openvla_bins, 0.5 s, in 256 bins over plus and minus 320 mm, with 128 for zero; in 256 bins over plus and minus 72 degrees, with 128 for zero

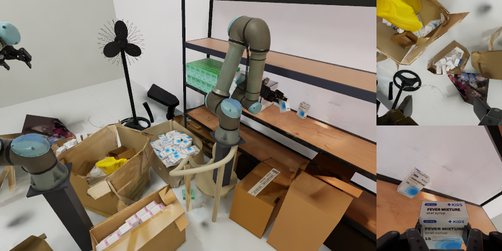R 597 -156 1227, 90 42 9, 16 -14 -98, 55. L -833 -286 958, -14 46 88, -95 20 -25, 87. Camera 1399, 0 -82 -57

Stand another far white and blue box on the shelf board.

166 126 164 175 114 131 43 128 128 128 128 128 128 253
